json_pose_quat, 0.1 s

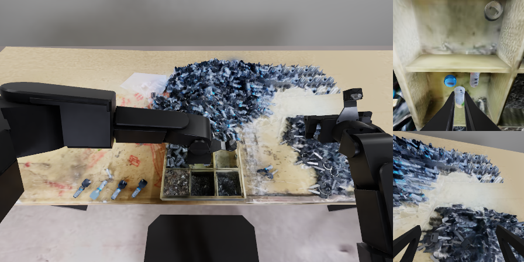R 511 -352 140, 82 -12 -56, -2 -98 18, 99. L 429 18 26, 0 -1 -100, -100 -1 0, 12. Base. Camera 217 23 567, 50 1 -87, 1 -100 0
{"right": {"position": [0.511, -0.352, 0.140], "rotation": [0.083, 0.882, 0.034, 0.462], "gripper": 0.099}, "left": {"position": [0.429, 0.018, 0.026], "rotation": [0.004, 0.711, -0.703, 0.006], "gripper": 0.012}, "base": [0.000, 0.000, 0.000]}

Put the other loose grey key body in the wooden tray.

{"right": {"rotation": [0.083, 0.882, 0.033, 0.463]}, "left": {"position": [0.429, 0.018, 0.022], "rotation": [0.003, 0.711, -0.703, 0.003], "gripper": 0.000}}
